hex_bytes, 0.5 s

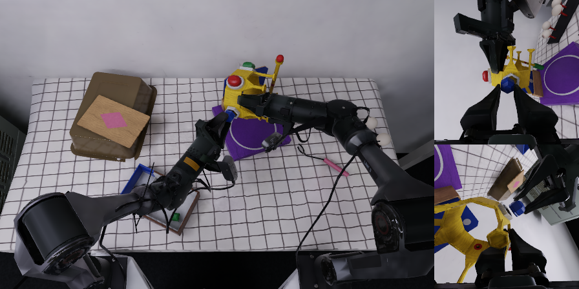R 74 586 384, -86 29 41, -50 -62 -61, 5. L 27 616 342, 56 2 83, 24 95 -18, 25. Camera 850, 1 91 41, 100 -1 0

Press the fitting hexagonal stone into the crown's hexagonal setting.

800800800800800800FFF7E57F8832800800800E89
